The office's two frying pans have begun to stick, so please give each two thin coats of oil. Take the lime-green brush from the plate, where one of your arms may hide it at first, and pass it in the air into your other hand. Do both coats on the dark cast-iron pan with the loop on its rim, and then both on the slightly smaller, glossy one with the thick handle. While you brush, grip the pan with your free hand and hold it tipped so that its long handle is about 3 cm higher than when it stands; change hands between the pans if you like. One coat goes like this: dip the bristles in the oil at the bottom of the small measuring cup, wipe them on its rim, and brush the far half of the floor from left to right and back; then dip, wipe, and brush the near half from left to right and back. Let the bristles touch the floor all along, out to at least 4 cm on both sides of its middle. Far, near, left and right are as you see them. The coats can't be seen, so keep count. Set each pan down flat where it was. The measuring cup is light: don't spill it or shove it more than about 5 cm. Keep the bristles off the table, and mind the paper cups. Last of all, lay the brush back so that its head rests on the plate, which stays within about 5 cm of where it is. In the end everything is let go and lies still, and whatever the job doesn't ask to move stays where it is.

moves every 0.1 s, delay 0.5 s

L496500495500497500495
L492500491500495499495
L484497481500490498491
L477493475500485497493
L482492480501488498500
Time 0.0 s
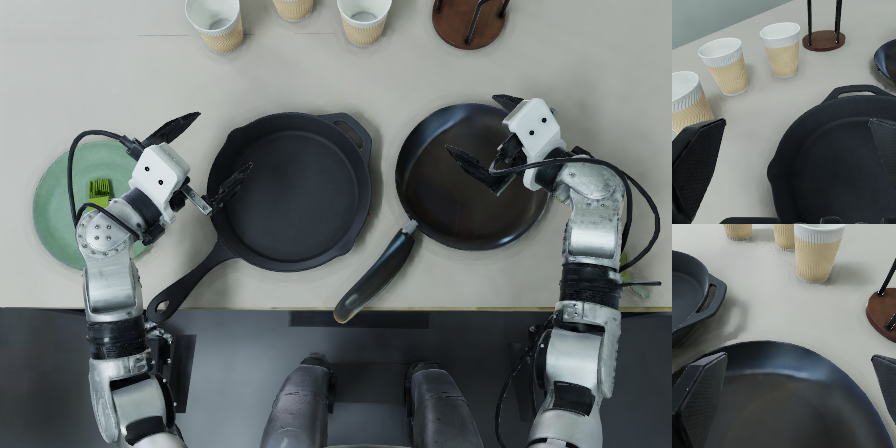C578 R534697321434541563569501572082e555674247 L460685313565524572571513431083e436683234

L481490480502487498494
L477493477501485498494
L480495478500487497500
L479494478501486497494
L476498474500484497495
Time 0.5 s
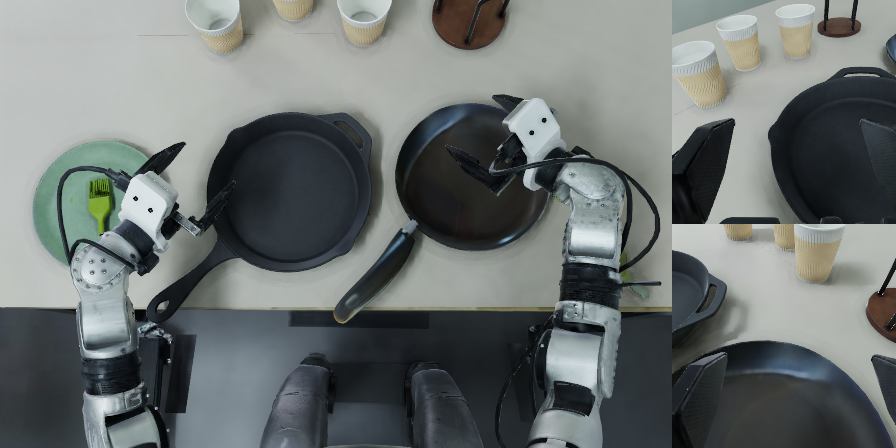C578 R534697321434541563569501572082e555674247 L453688305554526580581510442072e435686224

L480499477500487498500
L479498478501486498494
L476502475500484498494
L480504478499486498500
L479504477500486499494
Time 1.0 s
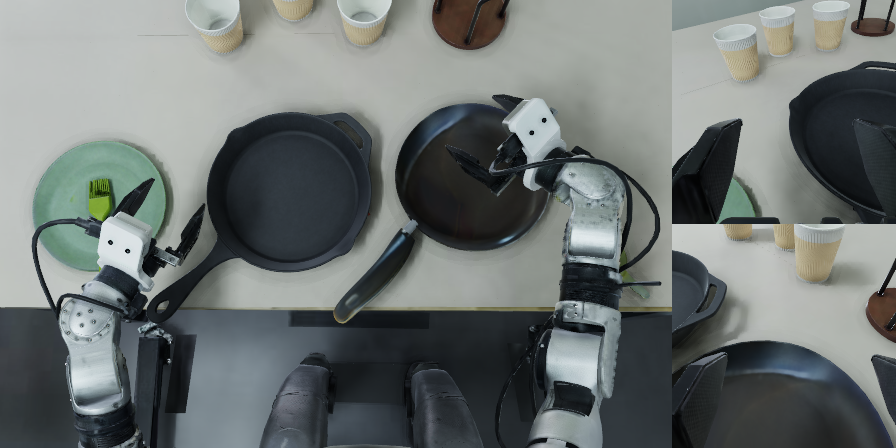C578 R534697321434541563569501572082e555674247 L444688295536526590592507461061e435688212

L476508474499484498494
L480507478499487499500
L480507479500487500494
L480511477499486499494
L481512478499486499500
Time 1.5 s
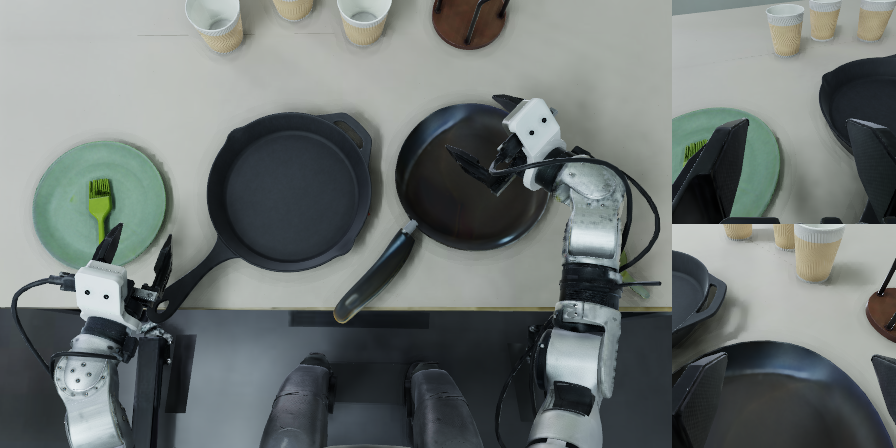C578 R534697321434541563569501572082e555674247 L435689285517525595598504481053e439690200

L483509482499488501494
L486510484499490501494
L487511485498491500500
L489510487498493500500
L490510488498494500500
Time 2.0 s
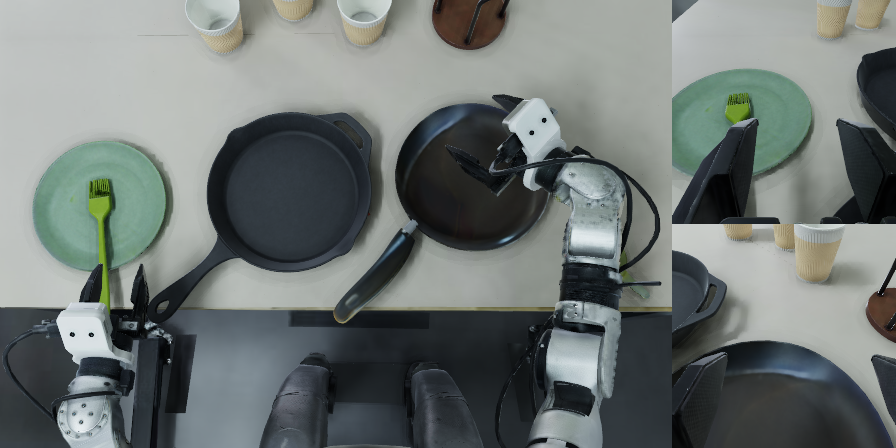C578 R534697321434541563569501572082e555674247 L426694276497527596600500503045e446691192

L492508490498495500500
L493507491498495500500
L494507491498496501500
L494509490498496500500
L494509490498496500500
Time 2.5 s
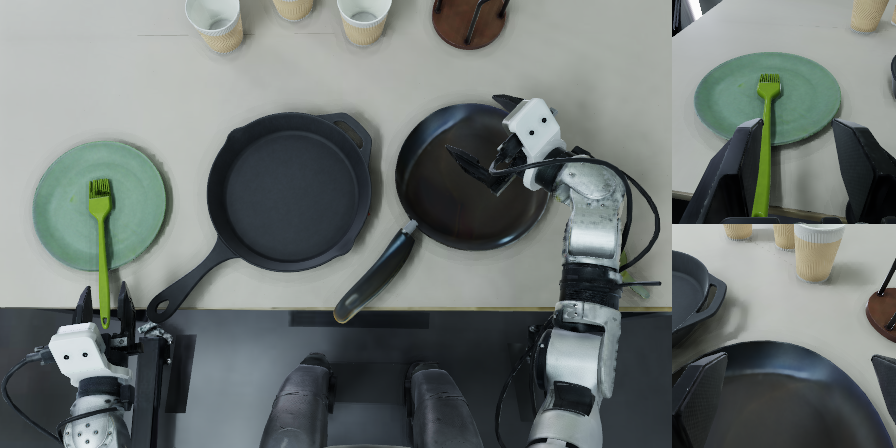C578 R534697321434541563569501572082e555674247 L421697271486527595599499515039e450692189

L495507492498497500500
L497505494498498501500
L498503495
L499503496
L499503496
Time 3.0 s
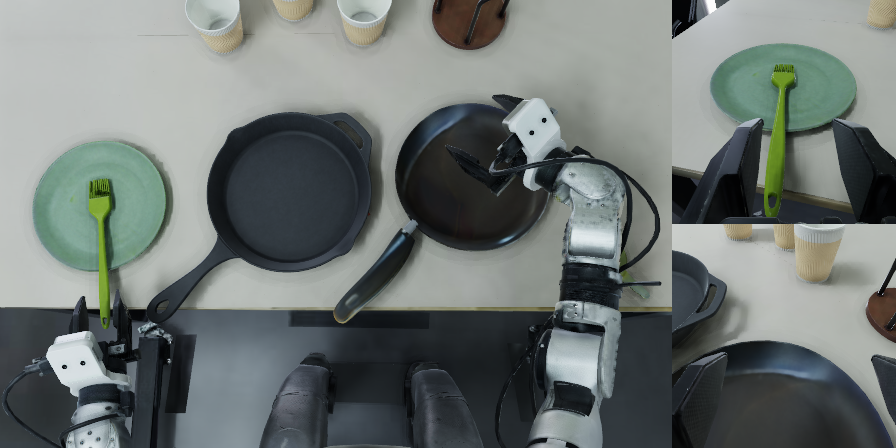C578 R534697321434541563569501572082e555674247 L419700269481527594598498520039e452692188

L499503496
L500503497
hold
hold
hold
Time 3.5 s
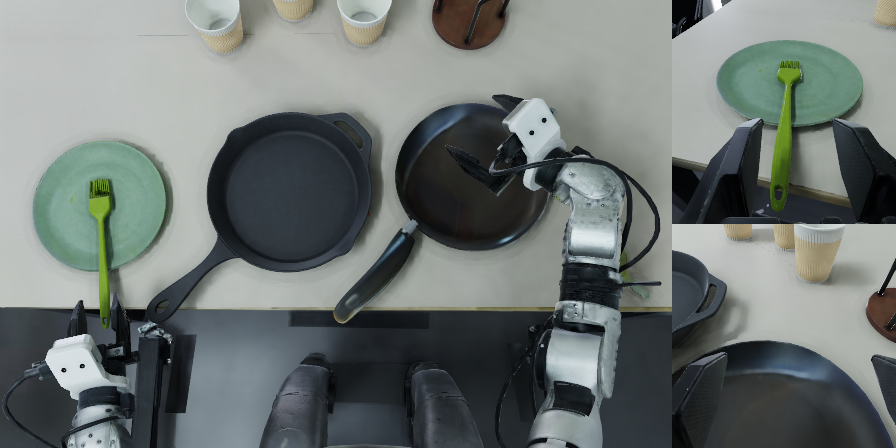C578 R534697321434541563569501572082e555674247 L418700268479528594598499522039e453692187

hold
L498508502500502499500
L495515504500504498500
L495514503499504498500
L496513503499503499500
L497512503
L497513504500502499500
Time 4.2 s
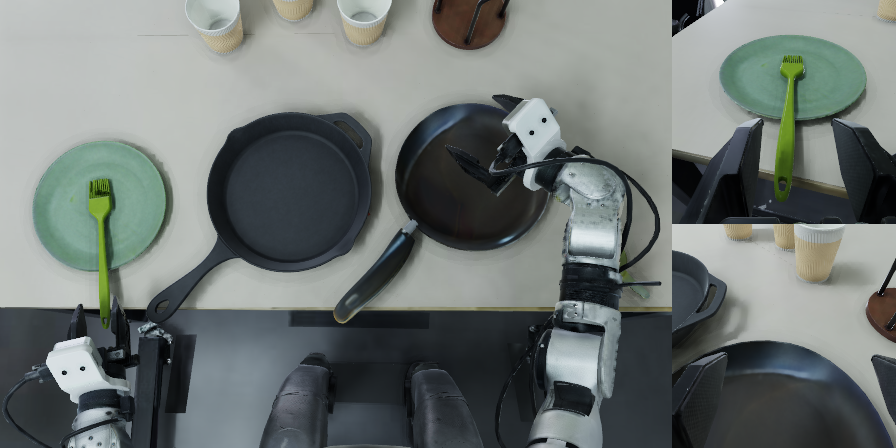C578 R534697321434541563569501572082e555674247 L418701267479528594598499522039e453692187

L498511503
L498510502
L498507502
L499507502
L499507503500501500500
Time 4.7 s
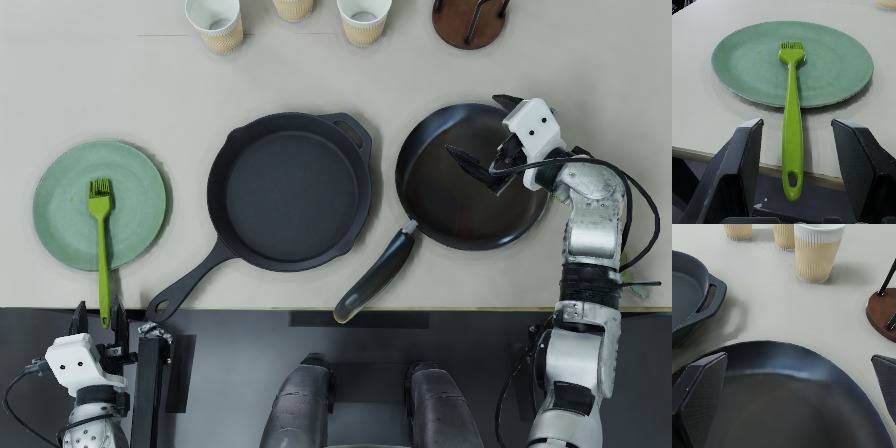C578 R534697321434541563569501572082e555674247 L417707269484529594598497518039e452692189

L499507502
L500505502
hold
L500500501500501500462
L500500501500500499462
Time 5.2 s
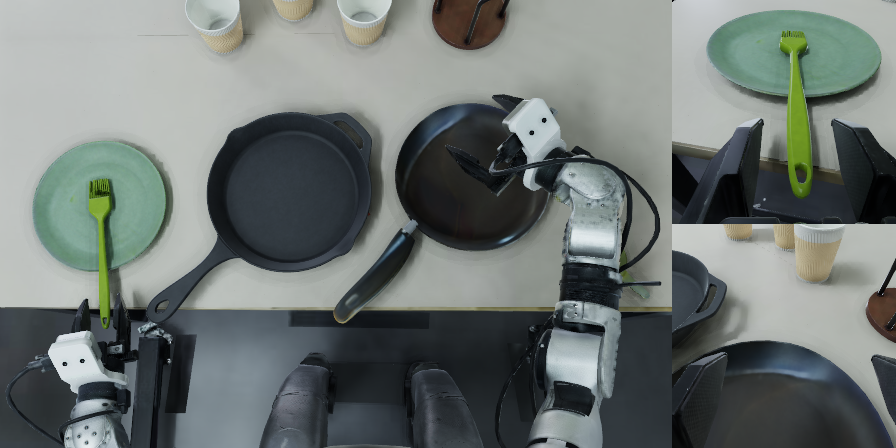C578 R534697321434541563569501572082e555674247 L416711269485529594599497517039e452693191

L500500501500500499477
L500500501500500500488
L500500500500500500488
L500500500500500500488
hold
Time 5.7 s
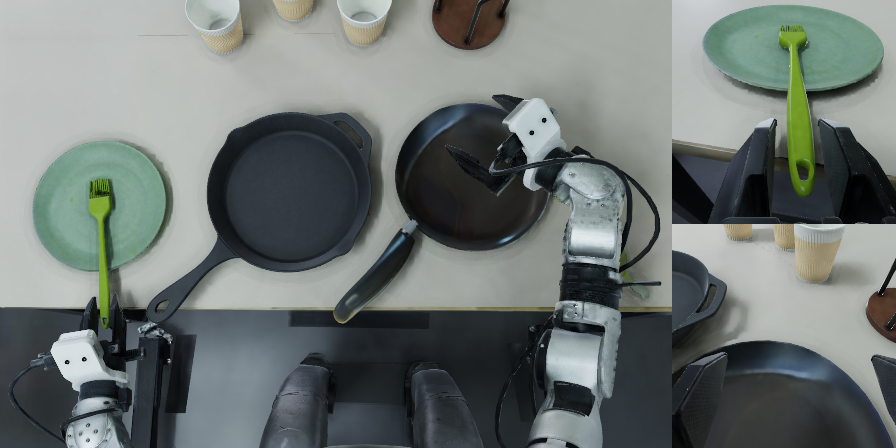C578 R534697321434541563569501572082e555674247 L416712270486530594599497516014e451693191

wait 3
R498499498502499498495 L500491500
R495499496505499497495 L501482500
R491498493509498494493 L506469502500502500490
R488496491512498492495 L509462503501503500490
R487494491512497492500 L512463504500504499490
R486493491513497491494 L520469506500506499490
R486494491514497491495 L527474508499508499490
R486494491513497491500 L528479508499508499490
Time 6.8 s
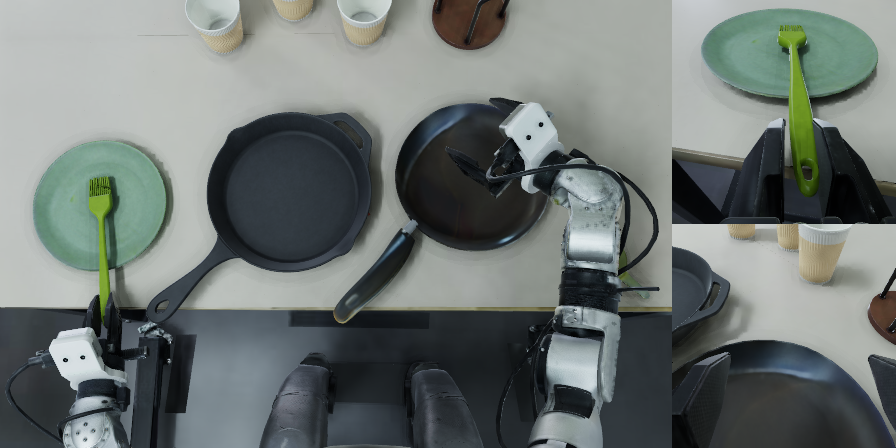C578 R533697320434540564568495573076e556676244 L417707270487531594599498515014e450692191

R487494491513497492495 L532485509499510499490
R488495491513497492495 L536490511499511499490
R488495490513497492500 L540493512498513500490
R491496494509498494500 L529496509498510500490
R491496493509498494495 L529498508498509499490
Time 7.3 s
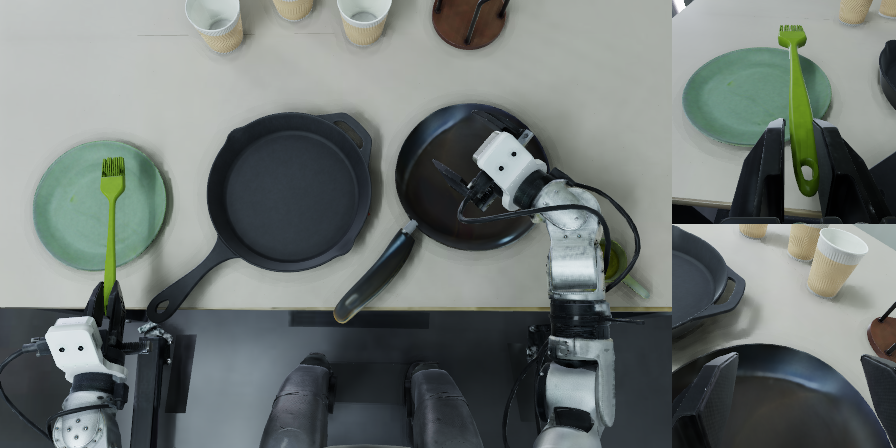C578 R527696316436536568563473573069e557682238 L426694273497532595600498504014e446690191

R490497492510498494495 L534498510498510499490
R488497490512498492500 L541496512498513499490
R492497493509498494500 L531499508498510499490e490498513
R492497493510498494494 L531500508497510499490e490498515
R491497492510498494494 L535498510498511499490
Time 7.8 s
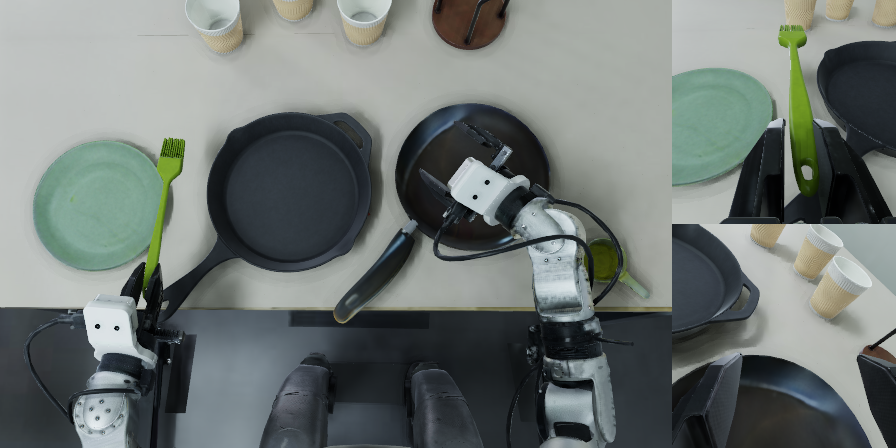C578 R522694312437532571556456570063e558684234 L439691278510534594599498490014e442691195

R489497490512498492500 L541497513498513499490
R492497492509499494500 L530500508497510499490
R492498492509499494495 L530501508497510499490
R491498492510498494495 L534500509496511499490
R489497490512497492500 L540498512497513499490
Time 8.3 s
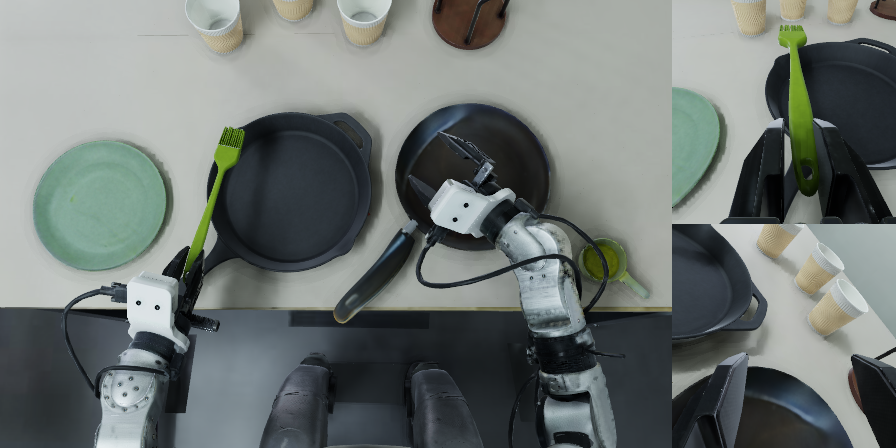C578 R518693309437528573549441564055e558686231 L454689283526535590596499473014e439691203

R492498492509498494500 L530501508497509500490e499497524
R492498492509499494495 L530502507496509499490e500496523
R492498492510499493495 L535499509497511499490
R491498491511498493500 L537496511498512498490
R493498492509498494500 L528501508497509499490
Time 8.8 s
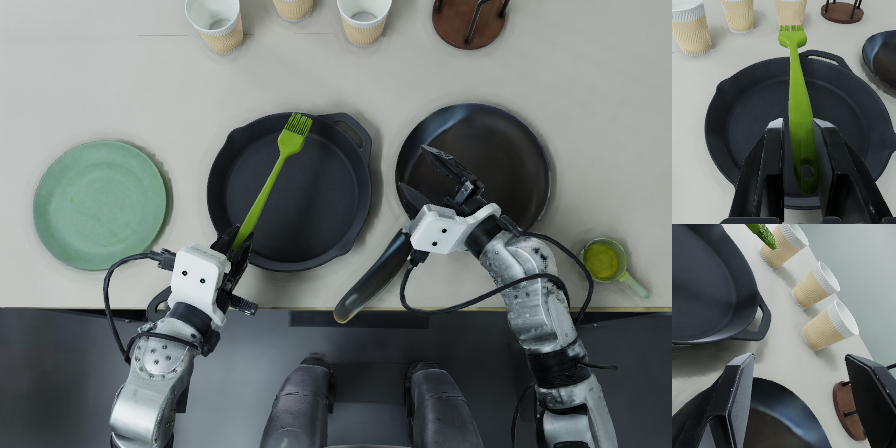C578 R513692306437523575540427556050e558687228 L470686287541537583590498457014e439691216

R491498490511498493495 L523501507497508499490
R489497488513498491495 L520499507498507500490
R490498489512498492500 L516498506499505500490
R491498491510498493495 L509499503
R493499492509499494495 L504499502
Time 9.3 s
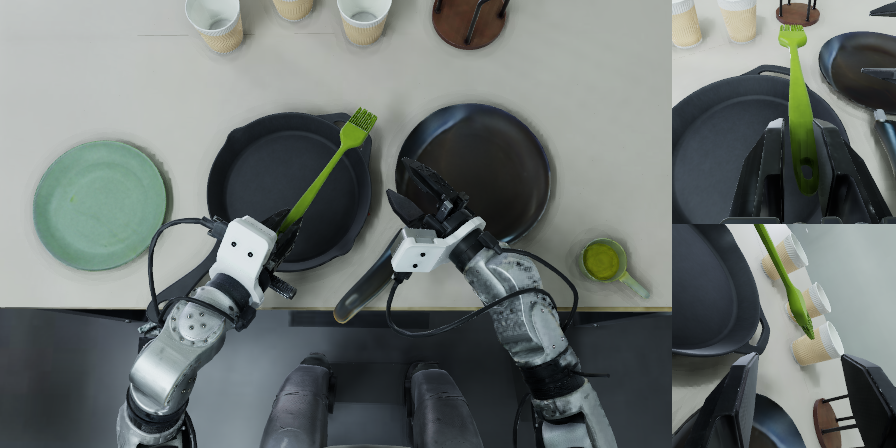C578 R509690302437518575531417546046e558688226 L483686291553540575583496444014e441690227

R494499492508499494500 L502497503
R495499493507499495500 L501496503
R495500494506499495500 L501496503
R496500494506500496500 L501496503e496496502
R496500494507500496500 L500497502e496496501
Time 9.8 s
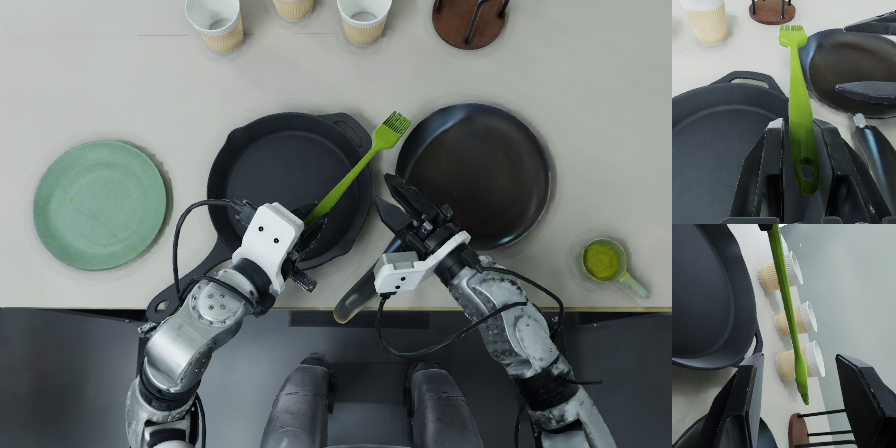C578 R504689299436513576520408533037e558688224 L489687292557542570579495438014e442689232

R498500496505500497500 L502497501
R499501498 L503498500
hold
hold
hold
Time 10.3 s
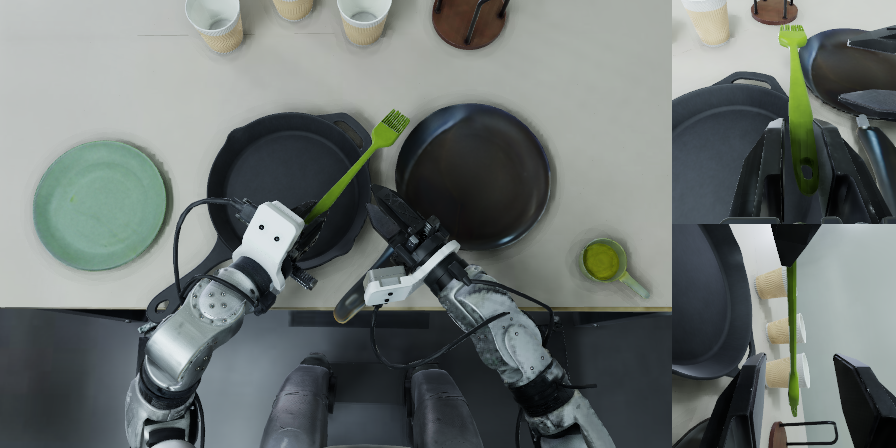C578 R502688296435510575512404524037e558689224 L488686293556542571579496439014e442688232

hold
hold
hold
hold
hold
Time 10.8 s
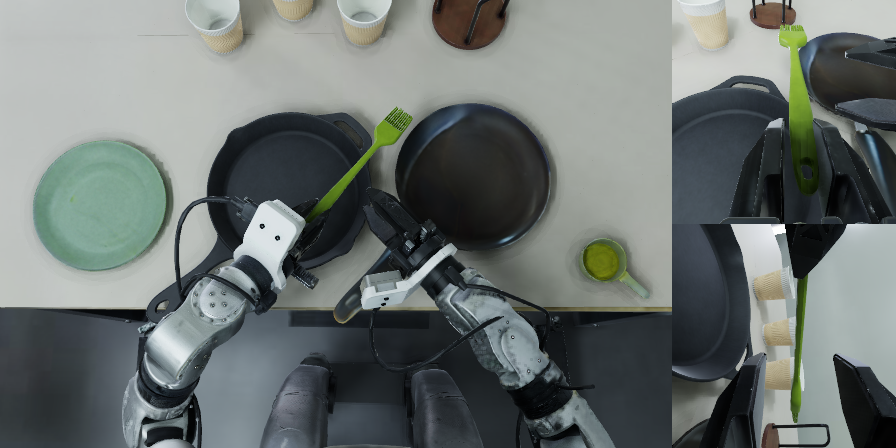C578 R501688296435510575510403522037e558689223 L489686293558541571579495439014e442688232

R495499505
R490499510
R492502509
R493506508
R492505507
R491504508
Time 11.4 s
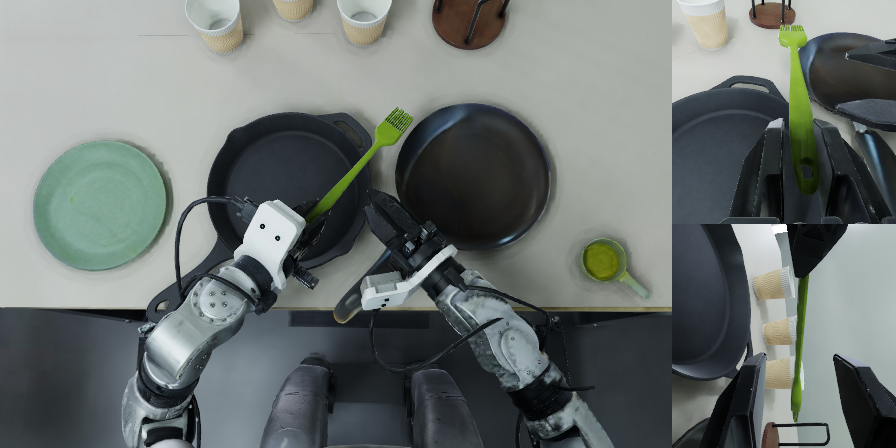C578 R501688296435509575511403521037e557689224 L489686293558541571579496439014e442688232

R493504507
R494504507
R495503505
R495503505
R494503505
